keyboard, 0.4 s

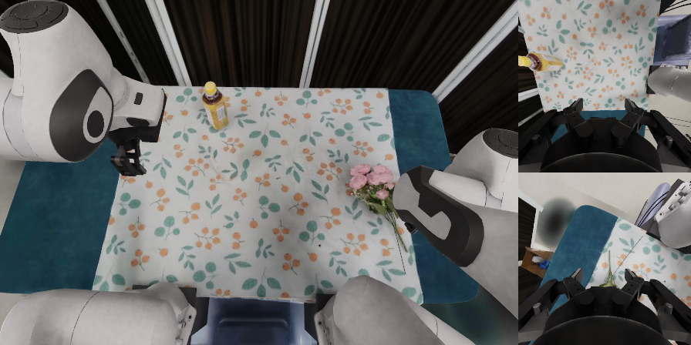R 416 710 145, 11 98 -17, -91 3 -42, 85. L -243 552 264, 0 100 -2, -6 -2 -100, 85. Camera 860, 0 93 36, 100 0 0

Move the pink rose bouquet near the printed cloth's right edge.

R> a1 f2 x1
